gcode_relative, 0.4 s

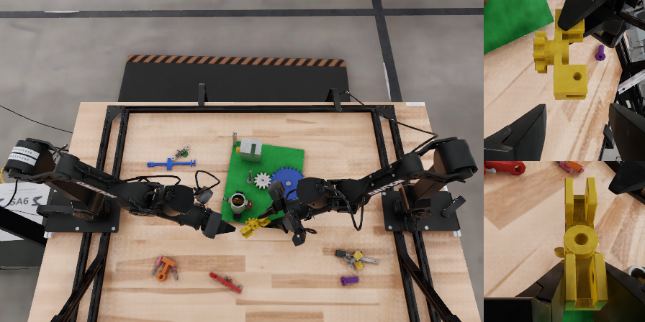R -48 -31 92, -16 86 -48, 72 44 54, 21. L -76 65 127, -16 -86 -48, -42 -38 82, 37. Camera -306 25 1042, 42 0 -91, 0 -100 -1

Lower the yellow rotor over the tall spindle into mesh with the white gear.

T1 G91 G1 X75.3 Y17.6 Z43.0 A-8.9 B13.1 C-16.0 S4.4
T2 G91 G1 X35.5 Y72.0 Z16.1 A0.9 B-29.7 C-1.7 S37.1
